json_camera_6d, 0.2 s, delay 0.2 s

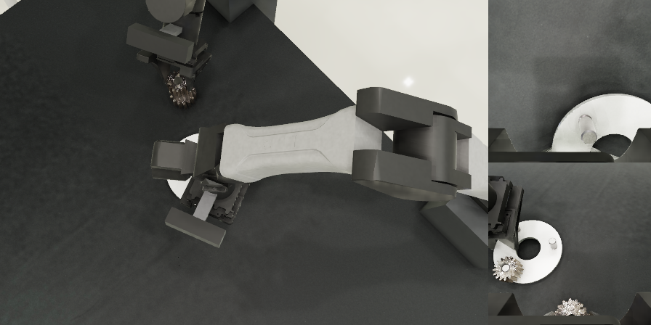R -116 -146 812, -25 80 54, -94 -33 7, 40. L -30 27 840, -6 35 94, -92 -39 9, 42. Camera 846, 0 -20 -98
{"right": {"position": [-0.116, -0.146, 0.812], "rotation": [-0.235, 0.491, -0.839, -0.940, -0.334, 0.068], "gripper": 0.040}, "left": {"position": [-0.030, 0.027, 0.840], "rotation": [-0.391, 0.854, -0.343, -0.918, -0.386, 0.086], "gripper": 0.042}}

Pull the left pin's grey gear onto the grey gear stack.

{"right": {"position": [-0.116, -0.146, 0.812], "rotation": [-0.230, 0.493, -0.839, -0.942, -0.330, 0.065], "gripper": 0.027}, "left": {"position": [-0.027, 0.028, 0.843], "rotation": [-0.394, 0.852, -0.346, -0.918, -0.383, 0.103], "gripper": 0.031}}
